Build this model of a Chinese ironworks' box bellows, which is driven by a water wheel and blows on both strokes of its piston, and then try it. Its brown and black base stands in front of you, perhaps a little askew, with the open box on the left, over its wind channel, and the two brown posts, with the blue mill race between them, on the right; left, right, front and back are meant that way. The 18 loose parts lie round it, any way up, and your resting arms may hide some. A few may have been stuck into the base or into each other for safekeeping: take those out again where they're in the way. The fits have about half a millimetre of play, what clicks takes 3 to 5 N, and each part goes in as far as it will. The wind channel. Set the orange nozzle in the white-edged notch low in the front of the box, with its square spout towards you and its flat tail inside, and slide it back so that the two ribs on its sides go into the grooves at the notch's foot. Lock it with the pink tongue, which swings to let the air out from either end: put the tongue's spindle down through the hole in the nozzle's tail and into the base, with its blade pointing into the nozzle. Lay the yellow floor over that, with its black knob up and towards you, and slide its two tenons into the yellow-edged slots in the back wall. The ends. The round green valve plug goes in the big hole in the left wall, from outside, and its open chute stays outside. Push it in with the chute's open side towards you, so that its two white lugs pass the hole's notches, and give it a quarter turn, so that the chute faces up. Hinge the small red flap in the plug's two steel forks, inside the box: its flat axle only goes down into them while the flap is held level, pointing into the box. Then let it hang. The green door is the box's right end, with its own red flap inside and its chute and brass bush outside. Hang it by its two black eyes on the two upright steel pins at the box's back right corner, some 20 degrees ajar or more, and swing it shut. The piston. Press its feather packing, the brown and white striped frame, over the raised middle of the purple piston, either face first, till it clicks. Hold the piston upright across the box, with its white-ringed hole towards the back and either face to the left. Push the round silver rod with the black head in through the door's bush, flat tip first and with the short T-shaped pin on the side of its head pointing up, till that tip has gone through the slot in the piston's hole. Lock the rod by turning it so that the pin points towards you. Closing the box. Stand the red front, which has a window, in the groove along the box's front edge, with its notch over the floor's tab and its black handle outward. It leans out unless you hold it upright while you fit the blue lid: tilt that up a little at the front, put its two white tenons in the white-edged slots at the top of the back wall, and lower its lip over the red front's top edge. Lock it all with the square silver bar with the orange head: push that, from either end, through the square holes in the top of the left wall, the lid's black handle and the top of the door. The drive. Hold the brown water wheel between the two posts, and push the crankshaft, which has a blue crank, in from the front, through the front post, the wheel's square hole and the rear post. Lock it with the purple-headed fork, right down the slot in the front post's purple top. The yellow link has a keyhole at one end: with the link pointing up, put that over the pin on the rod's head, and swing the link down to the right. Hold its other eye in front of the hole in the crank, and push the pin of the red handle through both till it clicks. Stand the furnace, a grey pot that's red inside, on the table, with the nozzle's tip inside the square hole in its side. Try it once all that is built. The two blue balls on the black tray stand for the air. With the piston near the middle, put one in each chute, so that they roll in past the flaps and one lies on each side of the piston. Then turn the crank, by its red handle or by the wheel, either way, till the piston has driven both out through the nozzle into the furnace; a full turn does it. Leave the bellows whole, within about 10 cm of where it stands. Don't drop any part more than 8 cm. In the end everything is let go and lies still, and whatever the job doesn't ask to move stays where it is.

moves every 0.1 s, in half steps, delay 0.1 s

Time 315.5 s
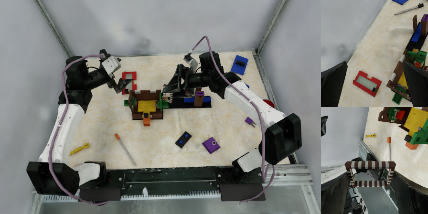C559 R501676369416548526552584512068 L457655388576520562555532423090

R603612456426564449490 L400540496426430498500
R610614446428564448490 L398538483427428500500
R618614436431564445490 L397536466429428501500
R625614423432564442490 L395534453430428503500
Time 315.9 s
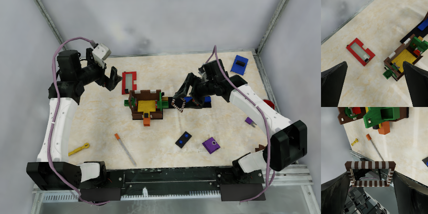C559 R514689365437572529566569471068 L443658387553542573579508439090

R633610413433564439490 L395532436431426505500
R639606403433564437490 L395530422432426507500
R645604391436562433490 L400526404434426510500
R650602382439560430490 L403520394436428511500
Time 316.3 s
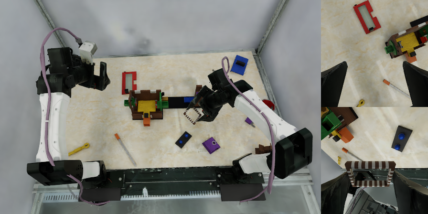C559 R530701355466592521566539436068 L428660379527565571595495469090

R639598383446552435490 L419516397444438512500
R627596391452546439490 L431512405452446512500
R595594416465532455490 L456512433465466510500
R568592438474520466490 L474508455478480509500
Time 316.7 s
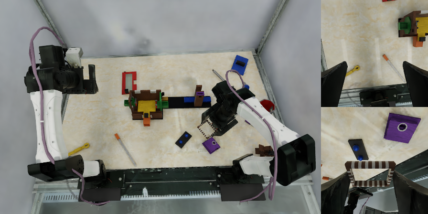C559 R546714343493600507556509418068 L418661367506580559600495497090

R545586460483512479490 L485502478487490506500
R529578477490506485490 L488498490494494505500
R521568488495504489490 L491494495498496505500
R517564489493504490490 L492492497
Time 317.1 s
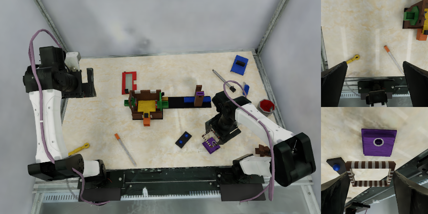C559 R549725339499600502553503415068 L417663364504583555600495500090

R518552487493502490490 L493492499
R519542484491502491490 L496494500
R518528482491502491490
R521522479490502489490
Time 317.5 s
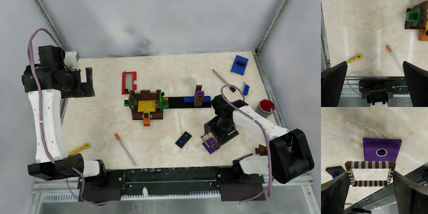C559 R549730340498600504553504415068 L416662364501583555600497502090

R521520474488502490490
R522520472488502488490
R524520471486502489490
R524520471486502489490
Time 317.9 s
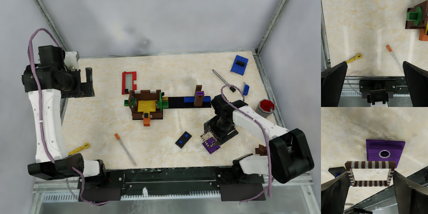C559 R549730341498600505552505415068 L416662364501583555600497502090

R520516472487500491490
R514510480492500493490
R508504485493500495490
R506502490
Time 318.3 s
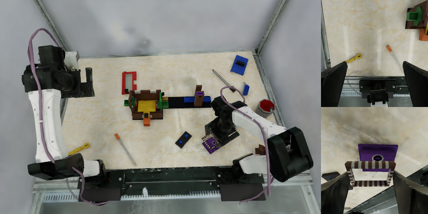C559 R551732339502600501552500415068 L416662364501583555600497502090

R503500492
R500498496
hold
hold
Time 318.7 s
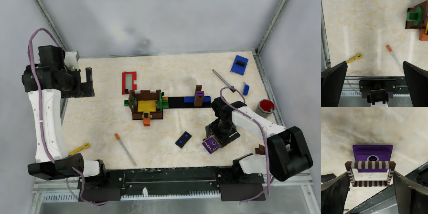C559 R552732337503600499552497415068 L416662364501583555600497502090

R497498504
R497498504
R497498504
R497498504
R497498504
R497498504
R497498504
R499504503
R501510502
R501512502
R500516500503498501490
R501518497
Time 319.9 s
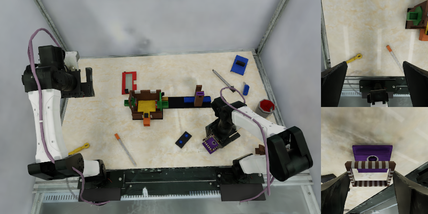C559 R552733338503600499552498414068 L416662364501583555600497502090

R503518496
R502516499
R503514501
R503512501
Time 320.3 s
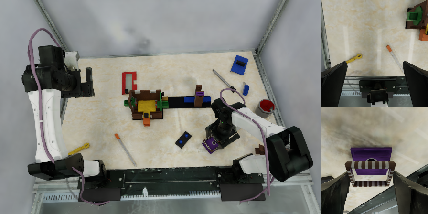C559 R552734337503600499552498414068 L416662364501583555600497502090

R502512499
R502512499
R502510499
R502508499
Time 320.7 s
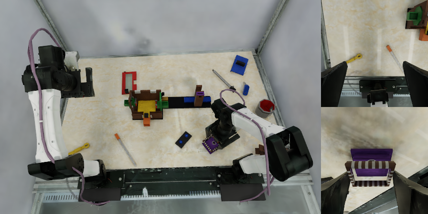C559 R552735337503600500552498414068 L416662364501583555600497502090

R503504501
hold
hold
hold
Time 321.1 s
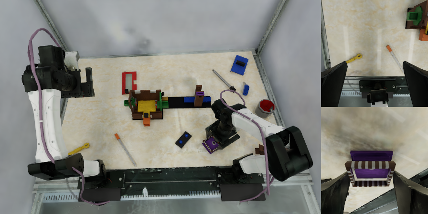C559 R552735337503600500552499414068 L416662364501583555600497502090

hold
R501502497
R500502496498502501490
R500502496
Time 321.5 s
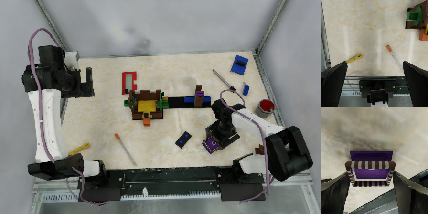C559 R552736337503600500552498415068 L416662364501583555600497502090

R499502498
R498504501
R498508501
R498510501
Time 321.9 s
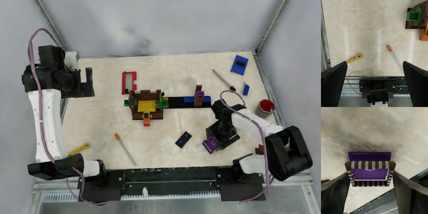C559 R553736337503600499552498415068 L416662364501583555600497502090

R498508501
R498508501
R500508500
R500508500
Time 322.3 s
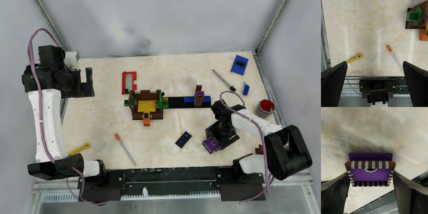C559 R552738337502600499552498415068 L416662364501583555600497502090

hold
R500504500
R502504499
R502504499
R502504499
hold
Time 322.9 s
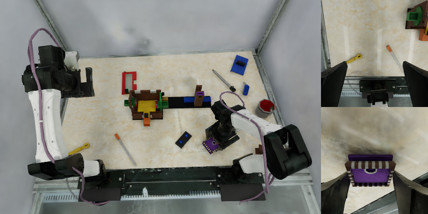C559 R552738337502600499552498414068 L416662364501583555600497502090

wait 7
R500502500
R504508500
R508512498500500496490
R512514497499500494490
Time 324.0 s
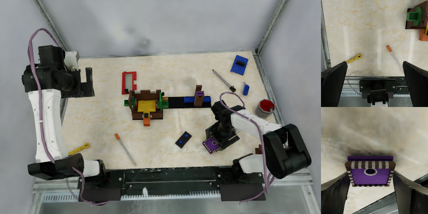C559 R553739337503600499551498414068 L416662364501583555600497502090

R511512495499498494490
R509512496499498494490
R513514494498498492490
R513514494498498492490
R514516493497498490490
R516516492497498490490
R516516492497498490490
R516516492499498489490
R516516492499498489490
R516516492497498490490
R516516492497498490490
R518516491497498490490
R517516489497498488490
R517516489497498488490
R517516489497498488490
R517516489497498488490
R518516491497498488490
R518516491497498488490
R518516491497498490490
R518516491497498490490
R517516489497498488490
R517516489497498488490
R511510495499500494490
R504504500501500497490
R504496500
R504486500
R503482501
R502478504
R504476503
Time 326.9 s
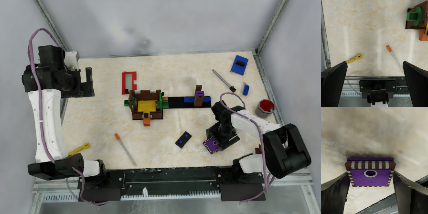C559 R553739336504600499551497414068 L416662364501583555600497502090

R501474502
R497472504
R494472505
R491474509503500505490
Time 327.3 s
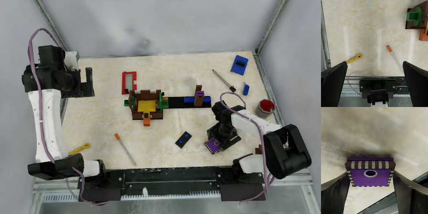C559 R555738336506600498551495414068 L416662364501583555600497502090

R490476507503500505490
R490478507503500505490
R490480507503500505490
R491480509504500505490
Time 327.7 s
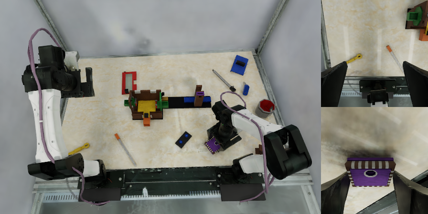C559 R555738336506600498551495414068 L416662364501583555600497502090

R490482507504500505490
R493488504
R495494498
R494500496
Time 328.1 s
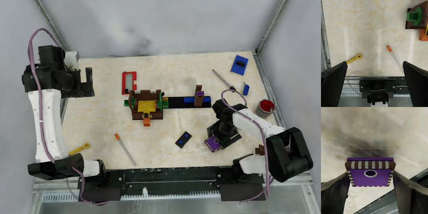C559 R554735337505600501551498414068 L416662364501583555600497502090

R495500498
R496500500
hold
hold
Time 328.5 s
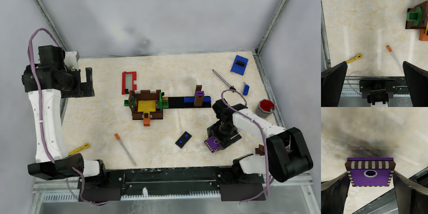C559 R554735337505600500551498414068 L416662364501583555600497502090

hold
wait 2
R499480503
R499460503
R490430512502496504490
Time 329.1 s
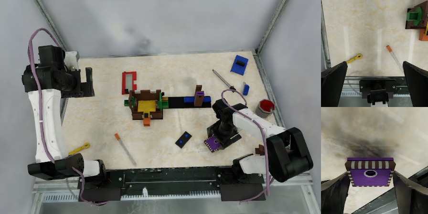C559 R553732338504600501550499414068 L416662364501583555600497502090

R483412515502494508490
R465402528503486516490
R450400535504480522490
R435400545507470528490 L529508506499496503460
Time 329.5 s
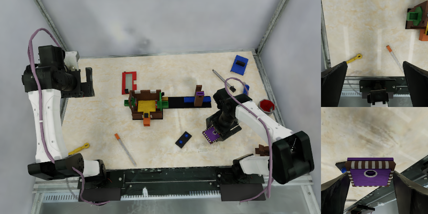C559 R549717345497600508552508415068 L416662364501583555600497502090

R424404550507462532490 L556516510499492507460
R415406555510456535490 L601520515510488511460
R410404557515454539490 L621516521522478514483
R404402558520450541490 L633504517540470509488
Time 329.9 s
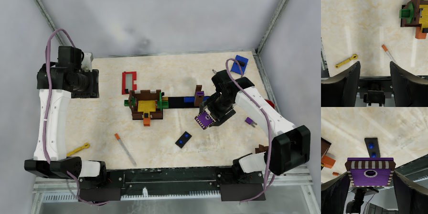C559 R537701356479597513561524425068 L432666364500584554600503495038

R401400557525448541490 L634490519556464501500
R398396555530444543490 L632478511567464487500
R395392554533442544490 L631466505574466475500
R393388550538440546490 L631452490578470460500
